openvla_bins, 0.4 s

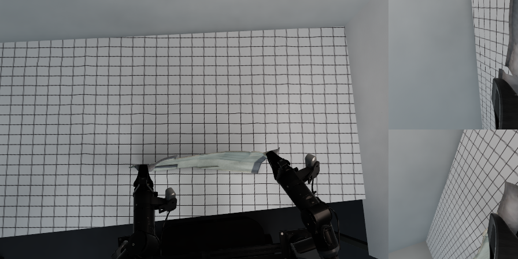R 232 82 1110, -42 -67 62, 28 55 79, 12. L -148 122 1090, -8 -82 57, -8 57 82, 12. Camera 1461, 0 -14 -99

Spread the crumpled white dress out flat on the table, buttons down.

131 149 83 159 124 127 0 131 150 83 162 137 155 0
